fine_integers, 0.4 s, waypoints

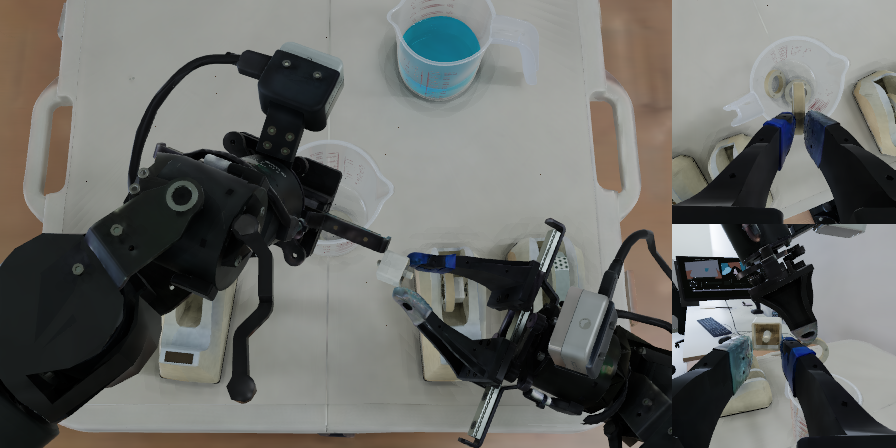R 281 -45 190, 40 88 25, 91 -41 0, 17. L 359 29 160, 42 -22 -88, -41 -91 3, 7. Camera 157 -10 733, 29 3 -96, 0 -100 -3
28106,-4481,19000,-12826,-8327,-16613,1705,35931,2904,16028,28587,-6009,7134,662

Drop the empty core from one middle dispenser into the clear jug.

27503,-7703,20206,-12523,-8019,-17151,0,37390,1485,13884,28554,-6343,7628,0
